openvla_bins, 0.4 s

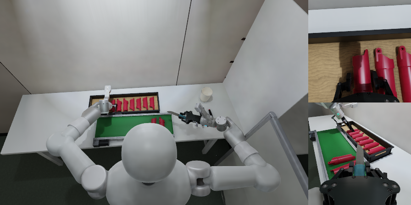R 181 89 1203, -85 -16 50, 43 -76 49, 23. L -327 23 1415, -3 -1 100, 100 -8 3, 43. Camera 1237, 1 -55 -84

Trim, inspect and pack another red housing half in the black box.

128 128 128 128 128 128 0 133 116 104 128 128 127 156
